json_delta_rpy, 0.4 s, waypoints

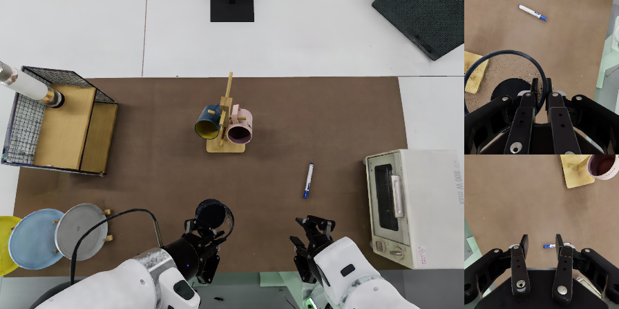R 373 -152 340, 30 17 -94, 93 -28 24, 45. L 362 38 346, 15 -54 -83, -97 -26 -1, 11. Camera 479 12 882, 15 -1 -99, -2 -100 1

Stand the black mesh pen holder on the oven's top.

{"right": {"position": {"x": 19.2, "y": 51.2, "z": 30.4}, "rotation": {"roll": 10.0, "pitch": 5.0, "yaw": 11.9}, "grip": 0.52}, "left": {"position": {"x": -27.7, "y": -54.1, "z": 6.4}, "rotation": {"roll": -1.1, "pitch": 0.4, "yaw": -7.2}, "grip": 0.00}}
